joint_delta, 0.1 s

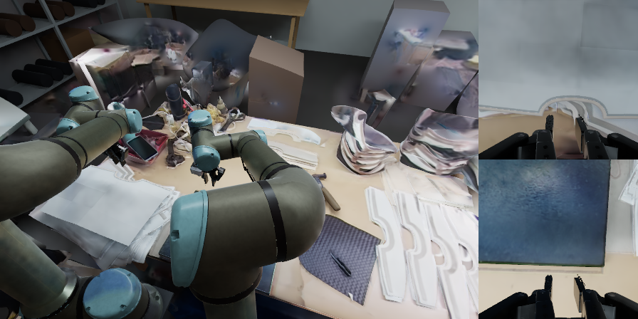R joints 119 -67 93 -116 -91 31, 470 174 117, 0 -1 -100, 1 100 -1, 28. L joints 112 -83 106 -114 -91 22, 426 551 163, 0 -1 -100, -1 100 -1, 28. Camera -68 -112 866, 66 20 -72, 29 -96 0

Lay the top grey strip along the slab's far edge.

R430506498495500420501 L415497503499500418501
